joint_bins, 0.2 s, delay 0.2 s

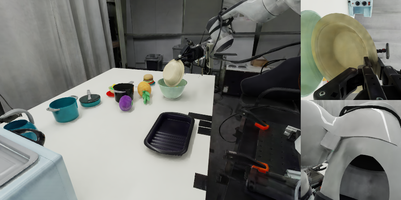R joints -76 68 40 -74 34 94 -36, 582 -298 205, 40 90 -18, 6 16 98, 14. Camera 184 506 416, 53 -72 -45, -82 -58 -3

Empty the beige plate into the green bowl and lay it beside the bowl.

128 133 129 134 129 123 128 38
